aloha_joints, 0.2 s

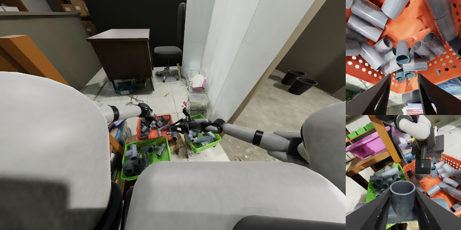R joints -25 46 -56 -104 46 4 -40, 421 51 220, 2 97 -24, 93 -11 -36, 38. L joints -50 40 -72 -79 -37 13 -60, 530 245 113, 13 24 -96, -87 49 0, 44. Torso joints 200. Base. Camera 64 60 700, 69 -1 -72, 0 -100 1
[-0.868, 0.690, -1.263, -1.381, -0.651, 0.233, -1.053, 0.49, -0.431, 0.802, -0.978, -1.810, 0.806, 0.072, -0.706, 0.42, 0.200, 0.000, 0.000, 0.000]

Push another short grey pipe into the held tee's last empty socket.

[-0.866, 0.690, -1.262, -1.381, -0.651, 0.233, -1.049, 0.49, -0.431, 0.802, -0.978, -1.810, 0.806, 0.072, -0.706, 0.00, 0.200, 0.000, 0.000, 0.000]
